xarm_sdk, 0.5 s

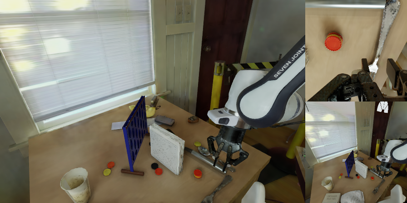R 411 66 98, 12 25 -96, -96 28 -4, 29. Camera 425 524 587, 41 -78 -47, -90 -44 -6
arm.set_servo_cartesian([410.9, 66.5, 97.9, -177.4, 15.8, -105.5])
arm.set_gripper_position(285)

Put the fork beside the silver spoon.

arm.set_servo_cartesian([397.8, 77.9, 103.3, -180.1, 15.7, -116.0])
arm.set_gripper_position(289)
